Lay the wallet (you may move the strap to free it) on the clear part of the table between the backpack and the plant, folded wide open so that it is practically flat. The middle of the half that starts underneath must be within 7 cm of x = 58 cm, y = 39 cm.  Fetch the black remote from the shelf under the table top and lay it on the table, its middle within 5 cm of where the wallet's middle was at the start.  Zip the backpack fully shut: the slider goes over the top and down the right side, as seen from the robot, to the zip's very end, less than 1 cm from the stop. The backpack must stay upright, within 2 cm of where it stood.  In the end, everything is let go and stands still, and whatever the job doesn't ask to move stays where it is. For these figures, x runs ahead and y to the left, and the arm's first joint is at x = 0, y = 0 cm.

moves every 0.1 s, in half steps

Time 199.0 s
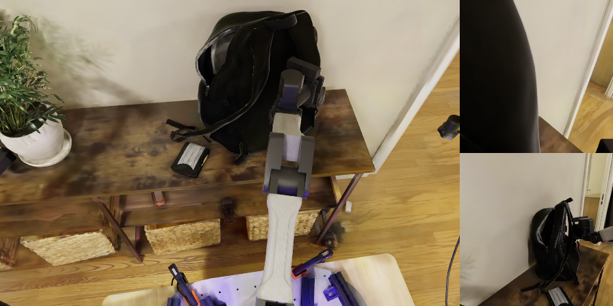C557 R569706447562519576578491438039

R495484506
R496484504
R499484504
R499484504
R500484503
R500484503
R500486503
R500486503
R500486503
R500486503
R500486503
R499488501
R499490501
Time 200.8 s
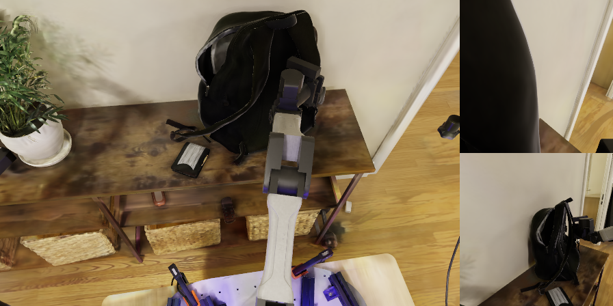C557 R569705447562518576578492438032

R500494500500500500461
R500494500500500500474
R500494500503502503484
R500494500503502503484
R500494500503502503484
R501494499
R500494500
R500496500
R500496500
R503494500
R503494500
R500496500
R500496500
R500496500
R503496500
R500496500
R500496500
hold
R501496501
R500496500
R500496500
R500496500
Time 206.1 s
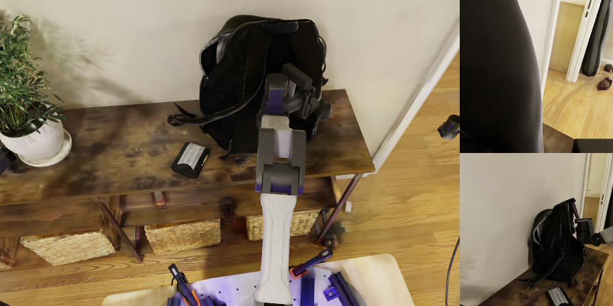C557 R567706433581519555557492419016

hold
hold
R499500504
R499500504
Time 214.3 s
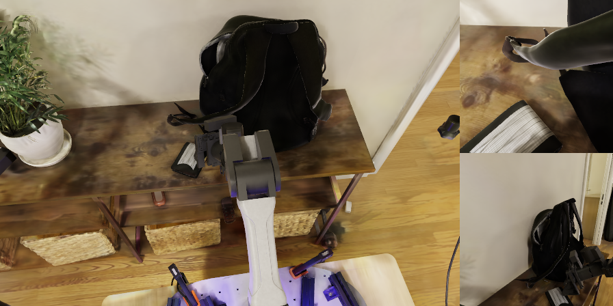C557 R481738408447553566585530545070

R488502540510510504500
R492504536511508502500
R492508533511506502500
R492512527510506501500
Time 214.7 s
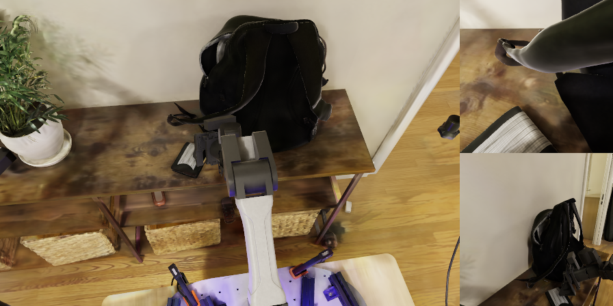C557 R480741411448552568585531542070

R491514522508504500500
R494514516507504498500
R495518512506504500500
R496524510504504498500
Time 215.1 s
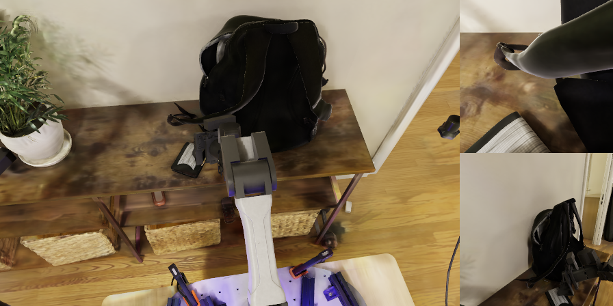C557 R480741413447550569585531543070

R495528509504504498500
R496532507
R497532503
R499530499500504494500
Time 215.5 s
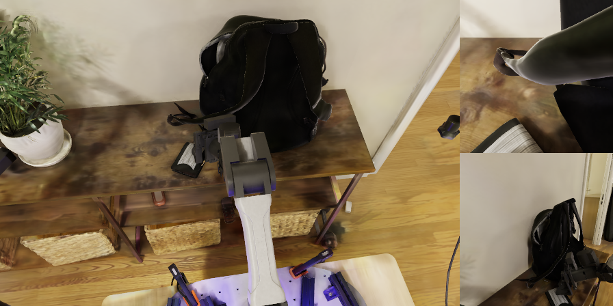C557 R479741415447547570584531544070

R498530496497504495500
R500530494497504495500
R500532494497504495500
R500532494497504495500
R501530493497504495500
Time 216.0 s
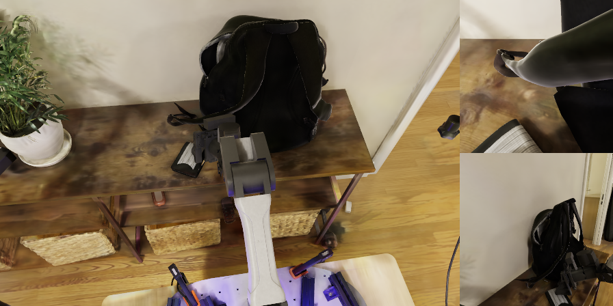C557 R479741415446546571584531544070

R502530491495504493500
R502532491495504493500
R494530486495504493500
R486530479497504492500
R466530475497506492500
R449530470497510492500
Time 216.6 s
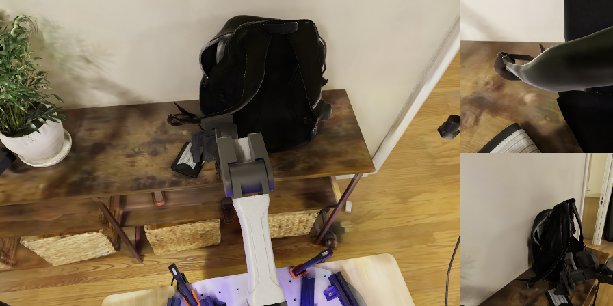C557 R477741416449545573586528543070

R431532463494512495500
R420534458491514498500
R417538452489514498500
R418534456489516501500
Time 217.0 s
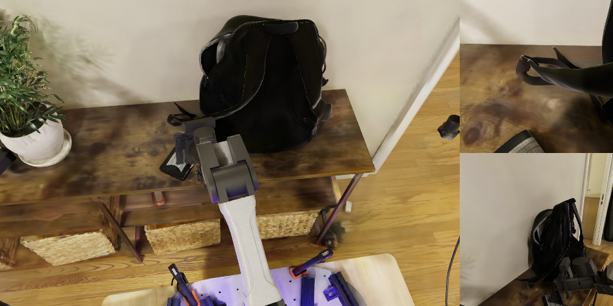C557 R465741414454545577589525538070

R426534460490518502500
R430532464493520502500
R429530466492518503500
R422530464490518505500
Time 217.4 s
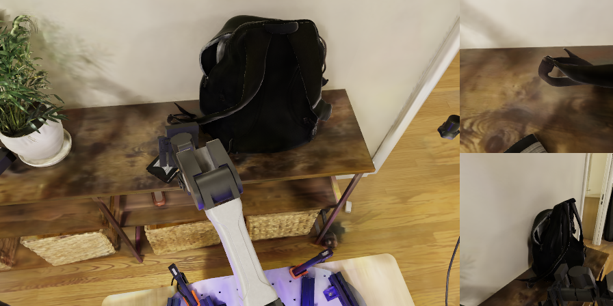C557 R455740412462543582592523530070

R416532462490516505500
R417532460488516505500
R424532462486514504500
R431534463485514502500
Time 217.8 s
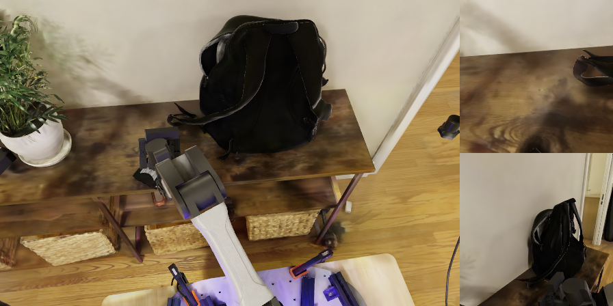C557 R442739410467540585594525525070

R437534462486514501500
R439534464486514501500
R437534462487512499500
R433532461489512501500
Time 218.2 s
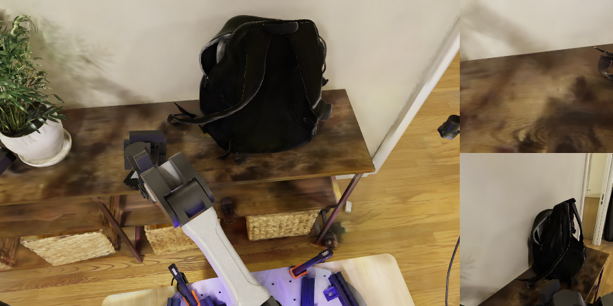C557 R433739408472540587595525519070

R433532461489512501500
R433532461489512501500
R434532462487512499500
R437532462487512499500
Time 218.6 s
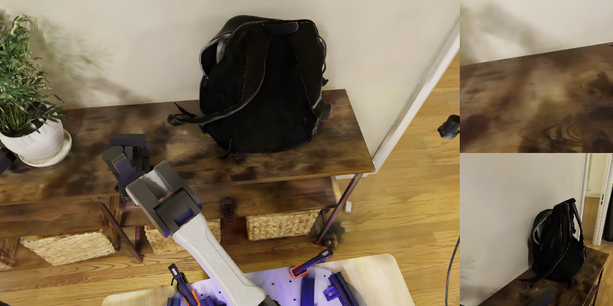C557 R422739406477539589596526514070

R437530462487512499500
R438530461487512499500
R461524468489508498500
R483518471490504496500
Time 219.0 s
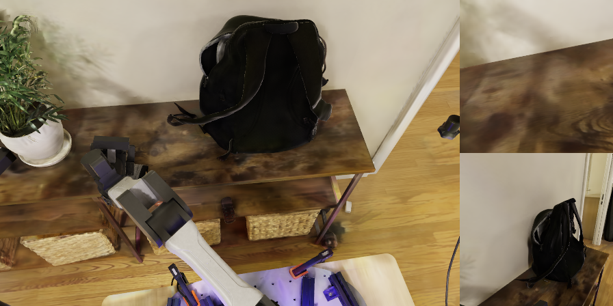C557 R412738403481539590596527509070

R499500480493502496500
R502482491497502500500
R493450502502502507500
R484418509509500514500
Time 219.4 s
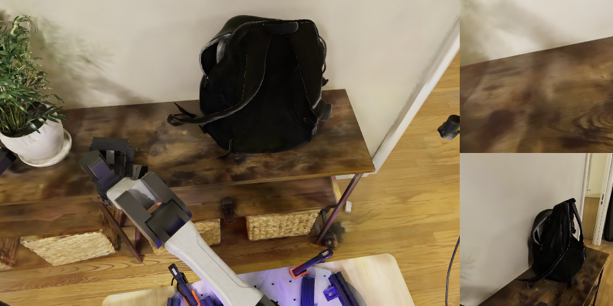C557 R411738403481540590596526508070

R478406504513494509500
R470394500516486506500
R467400489517474496500
R461408478518464486500
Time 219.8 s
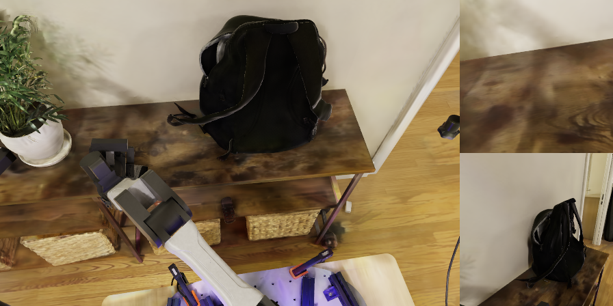C557 R413738400480541589597521513070

R457412470519456482500
R454416467519452479500
R454420464519450479500
R454420467520450478500
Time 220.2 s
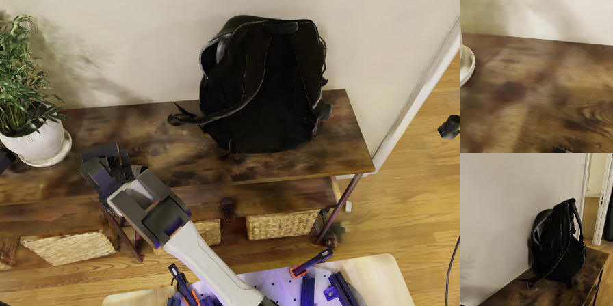C557 R411738393470545584595504532070

R457420470520452481500
R458420475519456485500
R458420481518462489500
R459416492515472498500
